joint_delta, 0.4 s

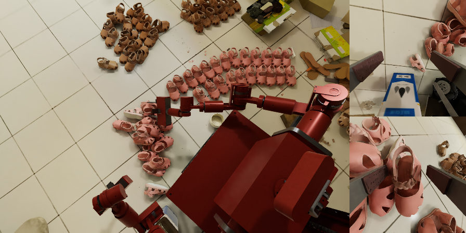R joints 153 -105 -146 -33 17 44 -1, 620 -9 111, 72 23 -66, 61 -65 44, 75. L joints -123 -88 104 -111 -15 140 -21, 404 402 235, 3 -1 -100, -3 -100 1, 94. Camera 285 150 1192, 17 -20 -97, -76 -65 0

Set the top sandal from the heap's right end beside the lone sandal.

R495496531508486495479437
